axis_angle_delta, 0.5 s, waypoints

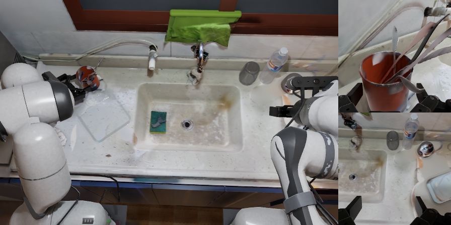R 345 -357 389, 45 -1 -89, 3 -100 2, 88. L 613 421 67, 68 -62 -39, -68 -74 -1, 88. Camera -14 -10 1171, 40 3 -92, 4 -100 -1

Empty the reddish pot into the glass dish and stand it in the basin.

left position: 2.6 -1.5 -2.0; rotation: -0.24 0.19 -0.95 1.6; gripper: 8.8
